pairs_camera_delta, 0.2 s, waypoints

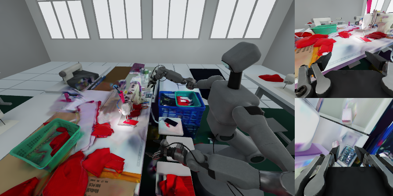R 25 -135 1565, -43 59 68, 87 7 49, 50. L 13 325 813, -81 2 59, 52 -46 72, 100. Camera 815, -1 -85 -53

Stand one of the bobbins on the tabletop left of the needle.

R: position x=+5 y=+16 z=-6 rotation rx=+2.6 ry=-0.5 rz=-5.6 grip=-6 | L: grip=+1
